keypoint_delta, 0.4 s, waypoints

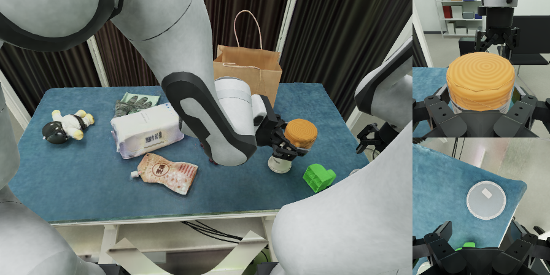R 484 594 443, -4 100 -1, 38 1 -93, 85. L 259 525 468, 93 35 11, 12 0 -99, 82. Camera 692, 2 75 67, 100 -2 0

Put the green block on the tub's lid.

R401498506452493481452493481 L500500500499500512502500488
